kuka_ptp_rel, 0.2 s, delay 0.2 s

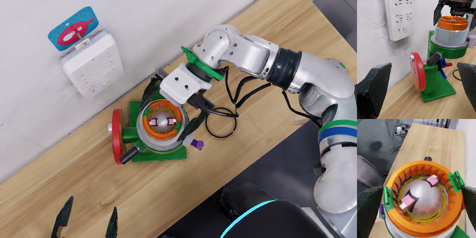R joints -65 -46 42 15 35 11 74, 279 -21 245, -21 85 -48, 97 24 1, 79. L joints 13 88 -31 -10 -69 -52 -29, 226 167 244, 62 -78 -5, -78 -62 0, 70. Camera 127 59 1050, 17 -12 -98, -60 -80 0

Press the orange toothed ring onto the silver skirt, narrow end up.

R: PTP_REL {A1 -1.28, A2 -1.47, A3 -0.80, A4 -0.69, A5 1.03, A6 1.58, A7 1.24}
R: GRIP(79.8)
L: GRIP(70.1)
